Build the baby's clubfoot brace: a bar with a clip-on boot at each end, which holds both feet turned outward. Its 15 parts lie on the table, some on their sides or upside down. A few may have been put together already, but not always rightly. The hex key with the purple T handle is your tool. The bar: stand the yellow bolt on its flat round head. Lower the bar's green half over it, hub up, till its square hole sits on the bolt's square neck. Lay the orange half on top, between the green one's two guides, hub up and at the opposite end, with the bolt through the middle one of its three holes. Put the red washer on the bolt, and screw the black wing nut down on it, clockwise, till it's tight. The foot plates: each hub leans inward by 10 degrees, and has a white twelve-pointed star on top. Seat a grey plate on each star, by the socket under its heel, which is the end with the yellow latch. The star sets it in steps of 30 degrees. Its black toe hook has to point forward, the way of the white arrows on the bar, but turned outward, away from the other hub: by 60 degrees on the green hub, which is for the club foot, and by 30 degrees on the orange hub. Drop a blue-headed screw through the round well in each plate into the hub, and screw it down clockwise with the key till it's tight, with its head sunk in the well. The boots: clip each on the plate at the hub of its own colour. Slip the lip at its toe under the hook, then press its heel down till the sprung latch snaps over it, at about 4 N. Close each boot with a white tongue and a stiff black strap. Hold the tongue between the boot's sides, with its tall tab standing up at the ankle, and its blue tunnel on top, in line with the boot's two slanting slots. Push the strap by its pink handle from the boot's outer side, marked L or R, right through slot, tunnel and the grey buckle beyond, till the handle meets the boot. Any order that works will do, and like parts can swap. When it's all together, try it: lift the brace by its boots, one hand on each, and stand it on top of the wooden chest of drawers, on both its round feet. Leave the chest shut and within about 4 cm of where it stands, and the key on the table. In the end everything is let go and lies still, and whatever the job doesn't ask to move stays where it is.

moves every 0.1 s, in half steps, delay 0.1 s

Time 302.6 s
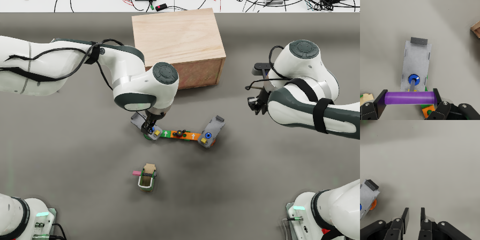C567 R576719346500600500600500503022e631593258 L475733339483599501546507589073e387611303

L496508504
L496508504
L496508504
L496508504
L496508504
L496508504
L496508504
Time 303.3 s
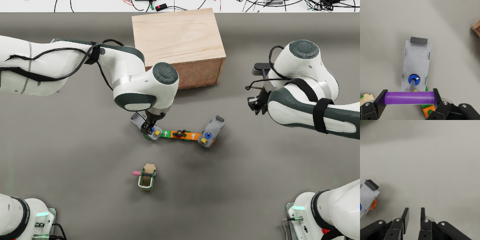C567 R576719346500600500600500503022e631593258 L475734339483599501547507588073e387611303

L496508504
L496508504
L498506504
L498502504
L500498504
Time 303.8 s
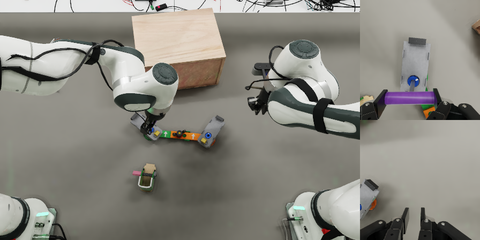C567 R576719346500600500600500503022e631593258 L475735339483599500548508588073e387612304

L500494504
L500494504
L500494504
L500494504
L500494504
L498494502
L498494502
L498494502
L498498500
L496504498
L496504498496540502490
L496504498488578502490
L500502498482608503490
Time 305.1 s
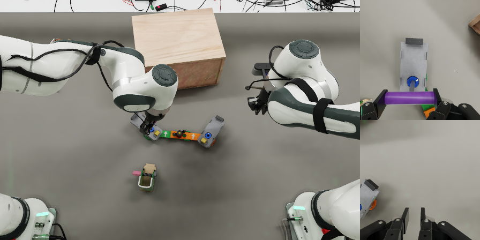C567 R576719346500600500600500503022e631593258 L475735340483599502561509579073e386612304

L500504498476620503490
L500508496474624505490
L502512494472626505490e485530539
L504514494470626505490e487534542
L504514492470628507490
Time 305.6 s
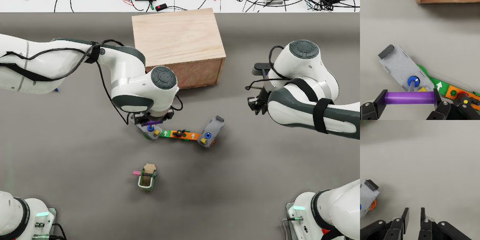C567 R576719346500600500600500503022e631593258 L475735341484599505598516508073e383613307

L504512492470628507490
L504512492470628507490
L504512494470626507490
L506512494468626505490
L506512494468626505490e484544545
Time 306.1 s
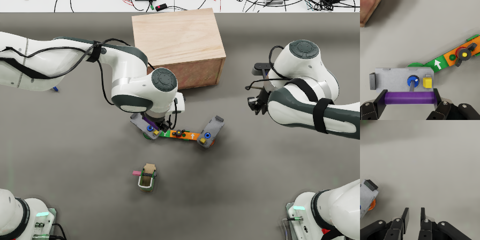C567 R576719346500600500600500503022e631593258 L475735340483598506569516429073e381616311

L504512492468626507490e487544542
L504514490470628507490
L504514490470628507490
L502514490470628507490
L502516490468626505490
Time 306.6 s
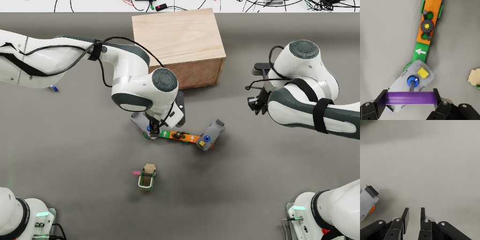C567 R576719346500600500600500503022e631593258 L475735340482598506490504401073e378620315

L500514492468626505490
L500514492468626505490e483552541
L500514492468626507490e485550539
L500514490468628507490
L500514490470628507490
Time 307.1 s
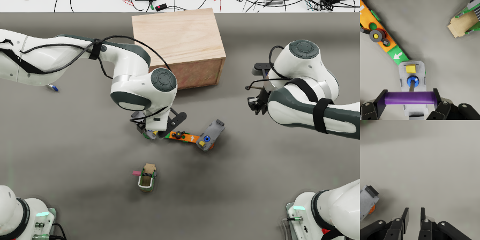C567 R576719346500600500600500503022e631593258 L475735340483598506419489442073e375625320

L500514490468628507490
L500514492468626505490
L500514492468626505490
L500512492476570503490e491540526
L502508492486516502490e498524514
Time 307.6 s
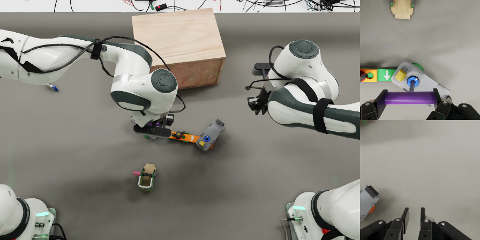C567 R576719346500600500600500503022e631593258 L475735340483598506403482517073e373629323

L502504490492492502490
L504500488492492502490
L504496488492494502490
L504492488492494502490
L506488488492496502490
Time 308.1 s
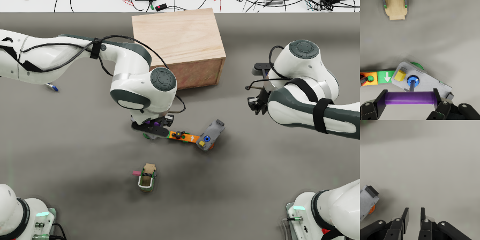C567 R576719346500600500600500503022e631593258 L475735340483598506403483516073e372630323

L506486486492496502490
L504488486498456500490
L502490486504416500490
L502492486510388498490
L504492488512376498490
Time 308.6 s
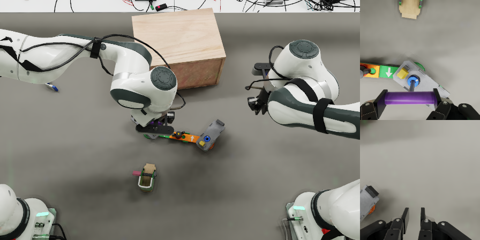C567 R576719346500600500600500503022e631593258 L475734340484599505402485484073e373629323

L504492490514372498490
L504492492516370501490e540442453
L506492492518368501490e544440448
L506492492520368501490
L506490492520368501490
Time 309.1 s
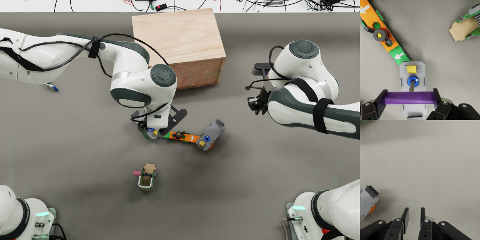C567 R576719346500600500600500503022e631593258 L475734340484599503448494415073e376624319

L504490492520368501490
L504490494518368499490
L502492494518368499490
L502492494512408498490e532462457
L502492492506448500490e525472465
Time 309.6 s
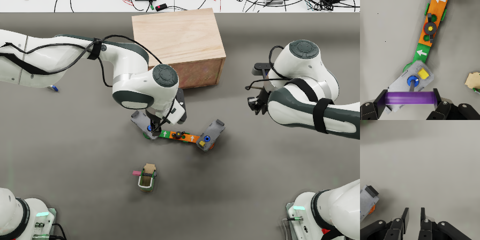C567 R576719346500600500600500503022e631593258 L476734341483599503526508404073e380618313

L502492488500476502490
L502494486498486502490
L502496486496490502490
L502498486494492500490
L502498488496496500490
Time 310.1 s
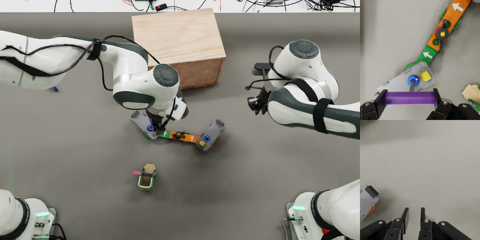C567 R576719346500600500600500503022e631593258 L476734340483598502536509407073e382616310

L502496492
L500496496
hold
hold
hold
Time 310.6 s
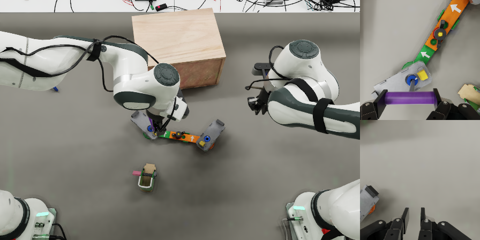C567 R576719346500600500600500503022e631593258 L476733339483598502537508407073e383615309

hold
hold
hold
hold
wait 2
L500502500
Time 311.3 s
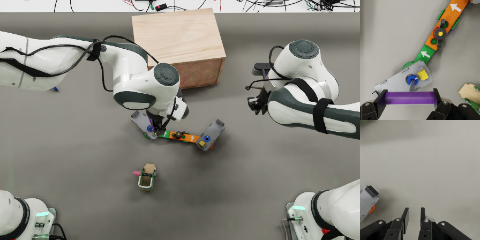C567 R576719346500600500600500503022e631593258 L475733340482598502536508407073e383615309

L500502502
L500502504
L500500504
L500500504502500500490
L500500506
L500500506
L500500506
L500500506
L500500506
L500500506
L500498506
L500498506
L500498506
L500498506
L500498506
L500498506
L500498506
L500498504
L500498504
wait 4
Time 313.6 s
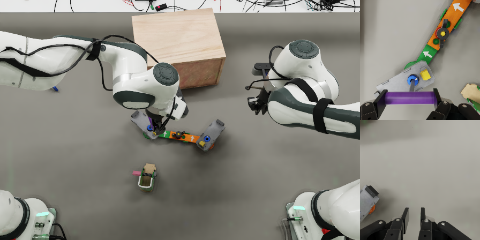C567 R576719346500600500600500503022e631593258 L475733341482598503536509407073e383615309

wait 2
L500502498
L500506498
L500508498
L500510498
L500510498504470498490
L500510498510442498490
L498510498512420496490
L498510496514412498490
L496508492514408498490
L496506490514406498490
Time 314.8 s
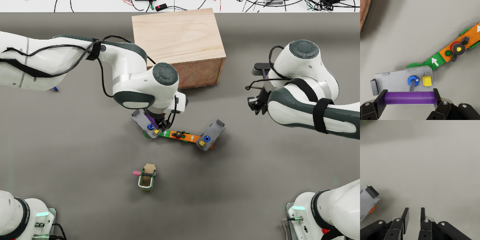C567 R576719346500600500600500503022e631593258 L476734342483598504573516434073e384614308

L496506490512406496490
L494508490512404496490
L492506488512404496490e525476459
L494506488512404496490e525476459
L494502486508432498490
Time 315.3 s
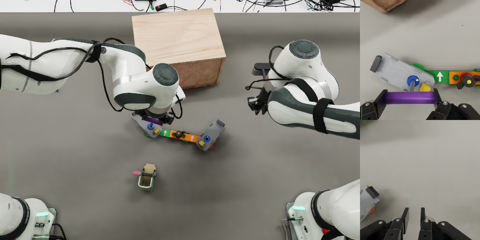C567 R576719346500600500600500503022e631593258 L475735343483598504598517490073e387612304

L496500486504460498490
L496500486500480500490
L496502486496488500490
L497504484496492500490
L497504484494494500490
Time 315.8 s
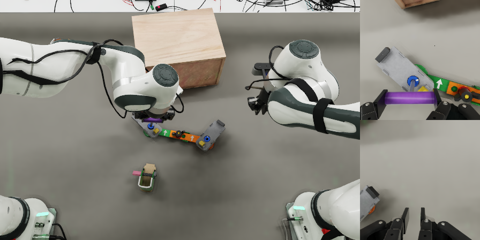C567 R576719346500600500600500503022e631593258 L475734343483598505598517505073e388610301

L498504486
L498502488
L498502490
L498502492
L498504494
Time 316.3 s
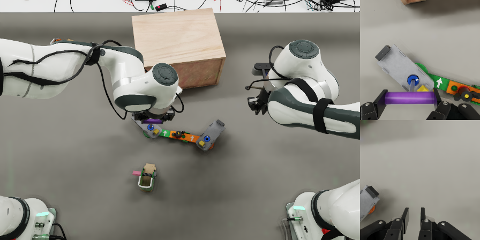C567 R576719346500600500600500503022e631593258 L475734341483598503598517508073e389610300

L500504496
hold
hold
hold
hold
L500504500
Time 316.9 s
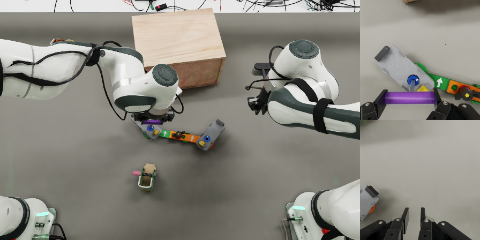C567 R576719346500600500600500503022e631593258 L475734341483598503598517507073e389609300

L498506502
L498510502
L498512502
L500508502
L500506504
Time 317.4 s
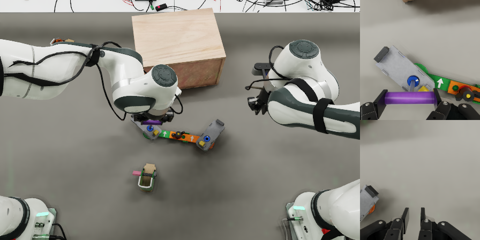C567 R576719346500600500600500503022e631593258 L474735341483598503598517507073e389609300

L502504504494538500490
L502504504488576502490
L504504504482602503490
L504504506482614503490
L504506508482620503490
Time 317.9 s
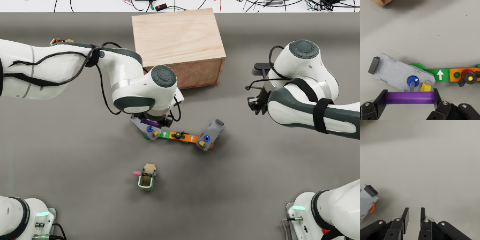C567 R576719346500600500600500503022e631593258 L474735340483599502591516462073e388610301

L504508510482622503490
L504508512480622503490
L504506512480622505490
L506506512480624505490e480532545
L506504514480624503490e480532543
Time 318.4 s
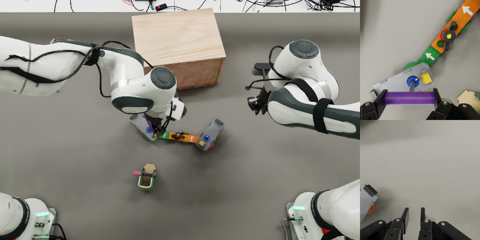C567 R576719346500600500600500503022e631593258 L474736338483598502533508406073e385612305

L507502516482622503490
L507502516482622503490
L507502516482622503490
L505502516480622503490
L505502518480622503490
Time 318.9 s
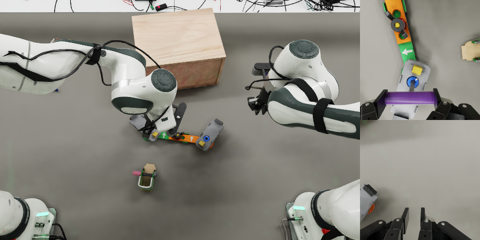C567 R576719346500600500600500503022e631593258 L474736338482598503452494412073e383615309

L505502518478620503490
L505502520478620501490
L505502520478620501490
L505502522478620501490e470550549
L505502522480620501490e472550547
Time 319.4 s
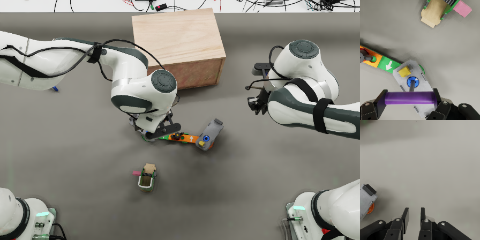C567 R576719346500600500600500503022e631593258 L474736337482598503404483477073e379619314

L505502522480620501490
L505502522480620501490
L505502522480620501490
L505502524478618499490
L505502524486580498490
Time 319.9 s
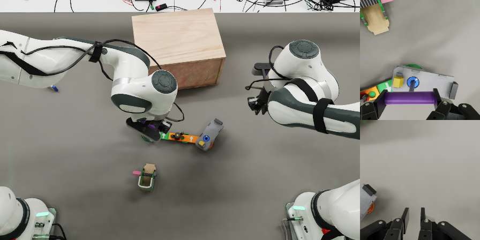C567 R576719346500600500600500503022e631593258 L473737337481598503420483558073e377623317

L505502524492542498490
L505502522498516496490
L507500522500506496490
L507500522
L507500522
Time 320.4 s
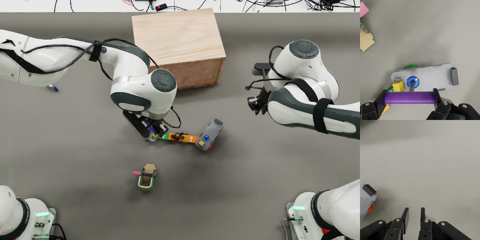C567 R576719346500600500600500503022e631593258 L473737337482598503433485572073e375626320

L507500522
L507502520
L506502514
L506502506
L504502500
